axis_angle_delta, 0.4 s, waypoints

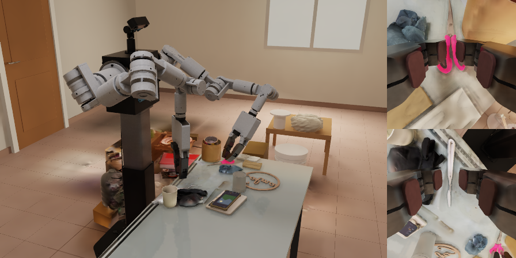R 342 -204 80, -1 0 -100, -61 79 1, 41. L 470 172 22, -39 -37 -85, -67 74 -1, 28. Camera 939 -1681 895, -32 88 -34, 94 34 0

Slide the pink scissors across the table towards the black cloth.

right position: 0.0 0.0 0.0; gripper: 4.1
left position: 0.1 0.0 0.0; rotation: -0.71 -0.71 0.02 0.1; gripper: 2.6
